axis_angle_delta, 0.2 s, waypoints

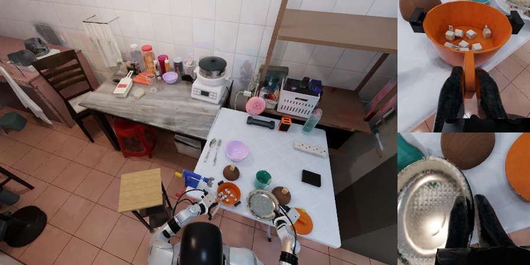R 237 -378 60, 73 -18 -66, -56 -71 -42, 8. L 283 -70 45, 47 -73 -49, -83 -56 3, 10. Camera -66 -7 1034, 65 4 -76, 4 -100 -2

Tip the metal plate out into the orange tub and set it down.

right position: -0.7 -0.1 -3.3; rotation: 0.29 0.93 -0.23 1.9; gripper: 0.0
left position: 0.0 0.1 0.0; rotation: -0.05 0.98 -0.18 0.7; gripper: 0.0
